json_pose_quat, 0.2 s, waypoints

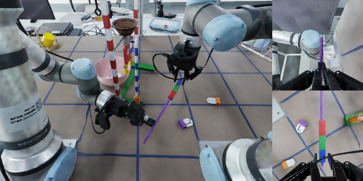R 324 -176 151, 0 0 -100, 50 87 0, 31. L 131 -47 133, -50 -87 1, 0 0 -100, 7. Camera -133 -7 579, 68 2 -73, 2 -100 -2
{"right": {"position": [0.324, -0.176, 0.151], "rotation": [0.002, 0.260, 0.966, -0.001], "gripper": 0.031}, "left": {"position": [0.131, -0.047, 0.133], "rotation": [0.183, -0.180, -0.682, 0.685], "gripper": 0.007}}

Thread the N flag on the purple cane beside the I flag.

{"right": {"position": [0.325, -0.177, 0.161], "rotation": [0.001, 0.260, 0.966, -0.001], "gripper": 0.032}, "left": {"gripper": 0.000}}
